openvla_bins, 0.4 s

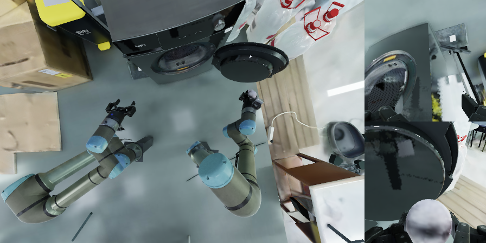R 454 -178 849, 39 -70 59, 88 48 -1, 61. L -328 -121 758, 15 -75 65, -99 -16 4, 87. Camera 1426, -5 7 -100

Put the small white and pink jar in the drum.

51 93 148 133 134 89 60 128 128 128 128 128 128 255
